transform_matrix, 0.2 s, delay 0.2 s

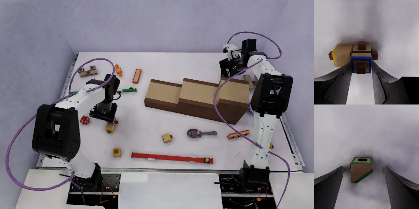R 560 -334 19, 50 26 -82, 43 -90 -2, 69. L 277 272 48, 5 33 -94, 99 -16 -1, 31. Camera -110 32 836, 51 2 -86, 1 -100 -2
right matrix: 0.749 0.433 0.502 0.560 0.346 -0.901 0.260 -0.334 0.565 -0.021 -0.825 0.019; gripper: 0.069
left matrix: 0.151 0.988 0.046 0.277 0.932 -0.157 0.327 0.272 0.330 -0.006 -0.944 0.048; gripper: 0.031

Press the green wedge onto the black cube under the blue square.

right matrix: 0.746 0.421 0.516 0.565 0.343 -0.907 0.244 -0.332 0.571 -0.005 -0.821 0.017; gripper: 0.070
left gripper: 0.000
